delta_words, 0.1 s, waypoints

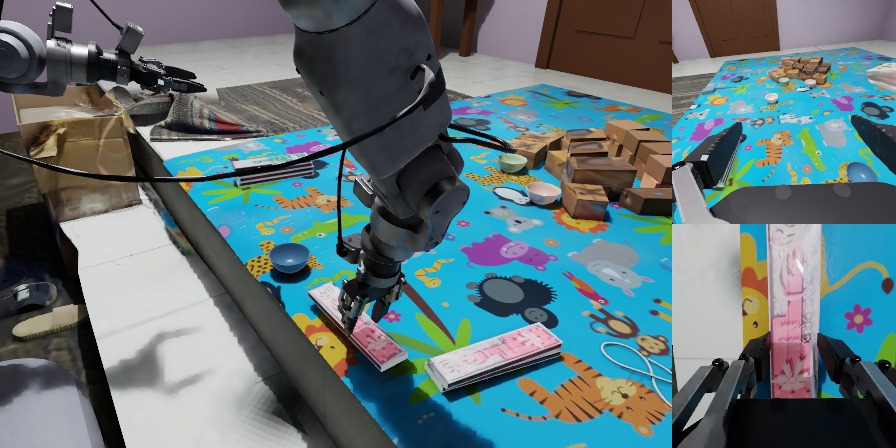R 40 500 564, -14 97 22, 84 0 54, 48. L -248 210 898, 88 28 39, 40 0 -92, 100. Camera 530, 0 49 87, 100 0 0

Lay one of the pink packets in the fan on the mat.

R left 1 down 8 away 2 tipaway 0 close 44
